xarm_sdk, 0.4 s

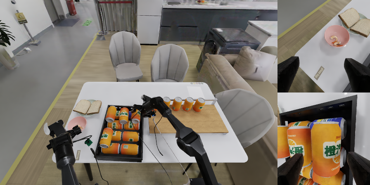R 458 77 139, 22 49 -85, -5 -86 -51, 77. L 241 464 229, 50 43 -75, 65 -76 -1, 83. Camera -82 75 895, 70 0 -71, 1 -100 1
right.set_servo_cartesian([457.6, 77.4, 138.9, -149.1, -9.5, -8.8])
right.set_gripper_position(790)
left.set_servo_cartesian([241.2, 464.3, 228.8, -179.2, -41.4, 39.7])
left.set_gripper_position(850)

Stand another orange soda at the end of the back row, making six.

right.set_servo_cartesian([460.0, 93.4, 111.8, -149.5, -8.5, -8.3])
right.set_gripper_position(782)
left.set_servo_cartesian([241.3, 464.2, 228.8, -179.3, -41.4, 39.8])
